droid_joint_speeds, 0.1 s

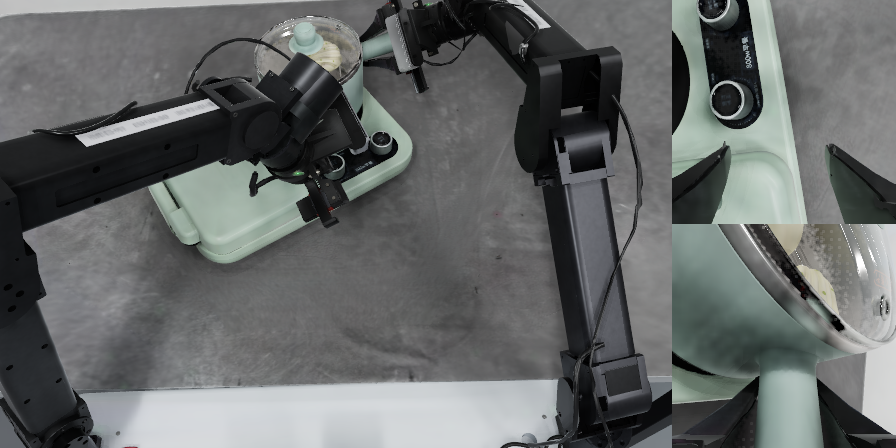R joints 9 143 132 -43 -53 -105, 562 -73 117, 20 81 -55, 67 30 68, 27. L joints -47 103 82 -42 -3 26, 312 -4 124, 34 -29 -90, -91 -36 -23, 56. Camera -158 -13 752, 54 -1 -84, -4 -100 -1

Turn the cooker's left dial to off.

[0.00, 0.03, 0.07, -0.07, -0.03, -0.02, 1.00, 0.00, 0.00, 0.00, 0.00, 0.00, 0.00, 0.35]
